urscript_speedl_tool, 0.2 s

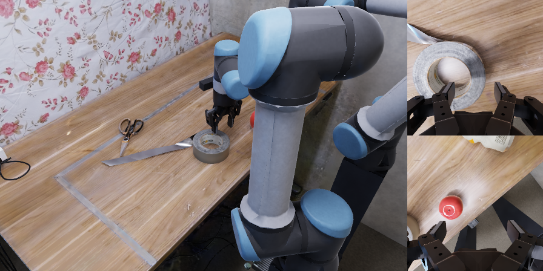R 299 585 1030, -1 100 -1, 99 1 15, 85. L 73 730 887, 0 100 -1, 82 0 57, 56. Camera 824, 1 66 75, 100 -1 0

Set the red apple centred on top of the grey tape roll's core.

speedl(in_tool([-0.061, -0.143, 0.218, -0.06, 0.04, 0.00]), a=5) # right
rq_move(0) # right
speedl(in_tool([-0.018, -0.145, -0.216, 0.00, 0.00, 0.00]), a=5) # left
rq_move(86) # left
